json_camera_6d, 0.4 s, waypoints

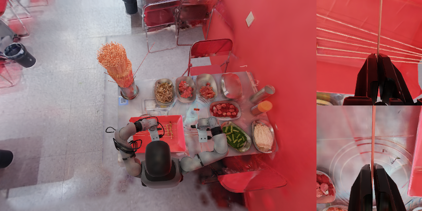R 271 166 989, 13 40 90, -99 5 12, 2. L -45 183 1040, -7 45 89, -95 23 -19, 2. Camera 1161, -1 -35 -94
{"right": {"position": [0.271, 0.166, 0.989], "rotation": [-0.001, 0.913, -0.409, -0.991, 0.054, 0.123], "gripper": 0.002}, "left": {"position": [-0.045, 0.183, 1.040], "rotation": [0.290, 0.862, -0.415, -0.954, 0.228, -0.193], "gripper": 0.002}}

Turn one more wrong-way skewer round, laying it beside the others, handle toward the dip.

{"right": {"position": [0.271, 0.166, 0.989], "rotation": [-0.001, 0.913, -0.409, -0.991, 0.055, 0.124], "gripper": 0.000}, "left": {"position": [-0.044, 0.196, 1.041], "rotation": [0.840, 0.460, -0.290, -0.541, 0.754, -0.372], "gripper": 0.000}}
